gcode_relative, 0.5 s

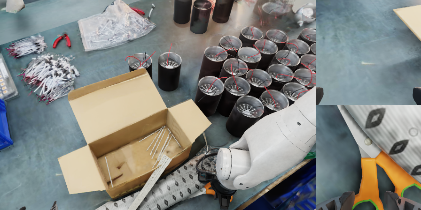R 209 -214 43, 0 0 -100, 86 -51 0, 31. L 349 311 135, 77 -19 -61, -24 -97 0, 82. Camera 113 46 828, 52 -22 -83, -38 -92 0

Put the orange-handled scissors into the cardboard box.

T1 G91 G1 X1.3 Y0.0 Z-25.4 A0.0 B-0.1 C1.0 S31.0
